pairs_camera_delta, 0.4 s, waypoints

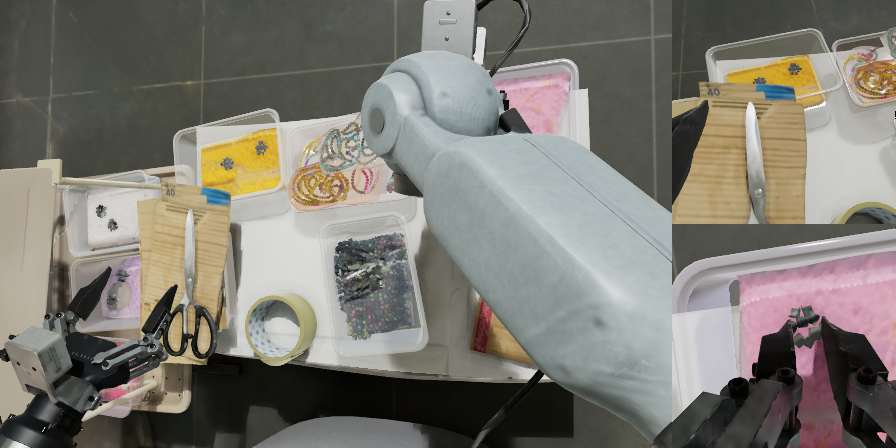R 174 -148 662, 35 -23 91, 94 8 -34, 15. L -219 61 588, 33 -77 54, 92 14 -36, 92. Camera 700, -33 -4 -94

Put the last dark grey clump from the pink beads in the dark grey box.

R: position x=-30 y=+26 z=-43 rotation rx=-0.1 ry=+0.1 rz=+0.0 grip=-15
